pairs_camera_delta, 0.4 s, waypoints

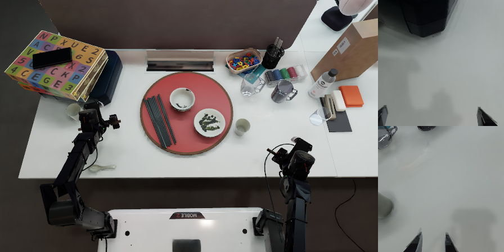R 369 102 911, 18 -39 90, 86 51 5, 18. L -369 -24 1011, -12 -32 94, 98 -21 5, 74. Camera 1024, 1 -39 -92

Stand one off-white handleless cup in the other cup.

R: position x=+0 y=+0 z=+0 rotation rx=+0.0 ry=+0.1 rz=+0.0 grip=-1 | L: position x=-145 y=-1 z=+15 rotation rx=+25.2 ry=-0.3 rz=+11.0 grip=+14
